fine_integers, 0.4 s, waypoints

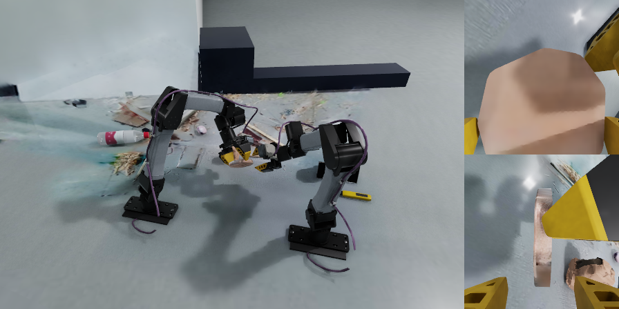R 215 -54 137, -7 90 -42, 72 34 61, 44. L 211 16 129, -48 -51 -71, -29 -67 68, 85. Camera -698 -183 850, 78 19 -60, 24 -97 -1
21482,-5381,13738,-8581,-21451,-13244,4409,21053,1568,12882,23367,-6062,-4762,8463

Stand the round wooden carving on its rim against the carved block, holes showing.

22511,-3138,11858,-9053,-21625,-13222,4492,21054,1568,12881,23350,-6053,-4639,6520
